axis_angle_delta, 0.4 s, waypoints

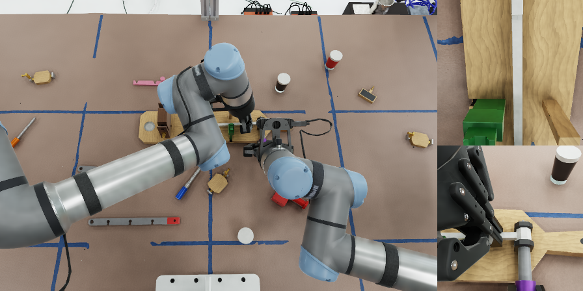R 466 -160 36, 54 -1 -84, 0 -100 2, 22. L 537 -120 37, 0 -28 -96, 100 0 0, 8. Camera 173 -11 813, 35 -2 -94, -2 -100 2

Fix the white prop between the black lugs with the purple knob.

right position: 0.1 -0.5 0.1; rotation: -0.25 -0.84 -0.48 0.3; gripper: 0.0
left position: -0.2 -0.4 0.0; rotation: 0.04 0.03 -1.00 0.4; gripper: 0.0
